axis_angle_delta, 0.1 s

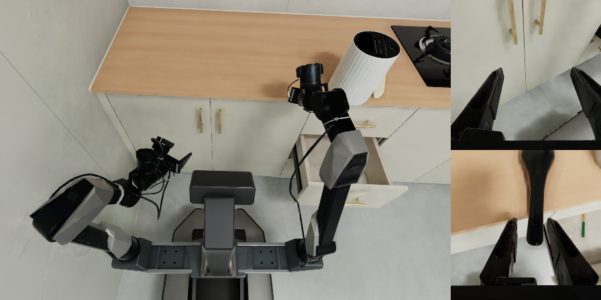R 450 -292 234, 73 -19 -65, -27 -96 -1, 35. L 296 143 112, 81 -48 -34, -51 -86 1, 74. Camera -165 0 836, 54 -2 -84, 0 -100 3

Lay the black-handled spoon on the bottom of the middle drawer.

right position: 1.2 -0.8 -1.7; rotation: -0.17 0.95 -0.27 0.6; gripper: 3.4
left position: 0.0 0.0 0.0; gripper: 7.5
